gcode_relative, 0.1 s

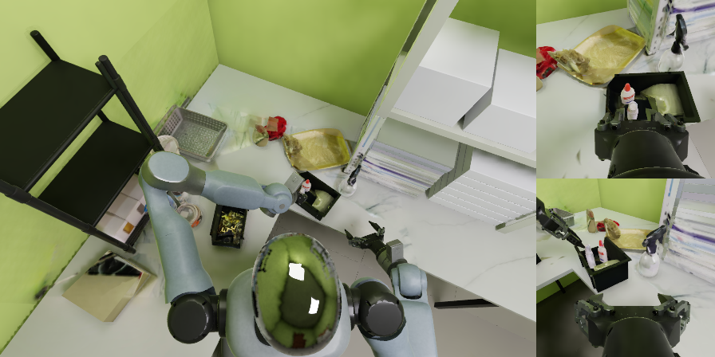R 293 -326 113, 77 23 -60, 28 -96 -2, 103. L 441 -120 117, 40 -39 -83, -71 -71 0, 42. Camera -11 46 1205, 43 -3 -90, -5 -100 1

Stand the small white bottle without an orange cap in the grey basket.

T2 G91 G1 X2.5 Y0.0 Z-3.4 A0.0 B0.1 C0.1 S41.1
